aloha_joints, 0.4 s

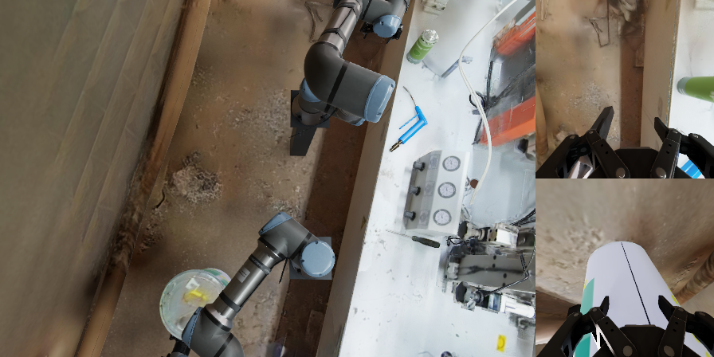R joints 142 -181 -51 -79 72 -2, -524 -634 -409, 13 68 -73, -89 40 21, 88. L joints -23 -70 -133 -67 90 -10, 245 542 137, 0 0 -100, 97 -22 0, 87. Camera -165 -284 1435, 0 20 -98, 100 2 0
[-0.401, -1.224, -2.330, -1.165, 1.571, -0.179, 0.99, 2.484, -3.153, -0.889, -1.375, 1.258, -0.041, 1.00]

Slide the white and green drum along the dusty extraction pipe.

[-0.401, -1.224, -2.330, -1.165, 1.571, -0.179, 1.00, 2.483, -3.120, -0.971, -1.327, 1.257, -0.069, 1.00]
